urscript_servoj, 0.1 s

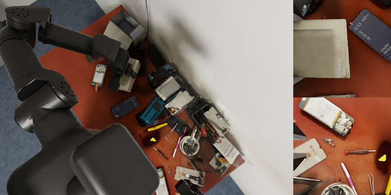R joints 58 -58 -16 -134 23 14 65, 168 -308 128, -4 28 -96, 99 16 0, 23. L joints -8 80 -45 -124 -37 -8 -64, 260 317 133, 1 0 -100, -57 82 0, 83. Camera 187 28 1048, 10 13 -99, 81 -59 0
servoj([1.0140, -1.0103, -0.2845, -2.3416, 0.4099, 0.2507, 1.1397]) # right
rq_move(199) # right
servoj([-0.1476, 1.4025, -0.7896, -2.1644, -0.6474, -0.1471, -1.1212]) # left
rq_move(55) # left

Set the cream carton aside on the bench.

rq_move(197) # right
servoj([-0.1089, 1.4772, -0.8233, -2.2199, -0.7308, -0.2375, -1.0406]) # left
rq_move(87) # left
